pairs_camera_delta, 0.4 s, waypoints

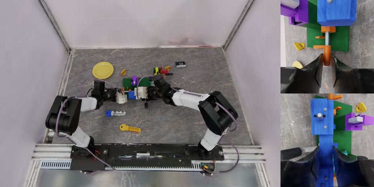R 30 1 1009, -69 2 72, -2 -100 1, 29. L -126 -9 1060, 72 -16 68, 4 98 18, 17. Camera 962, -3 -48 -88

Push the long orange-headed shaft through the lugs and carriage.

R: position x=-1 y=+0 z=+0 rotation rx=-0.1 ry=-0.2 rz=-0.1 grip=-29 | L: position x=+22 y=-2 z=-1 rotation rx=+2.9 ry=+1.7 rz=+1.3 grip=-5
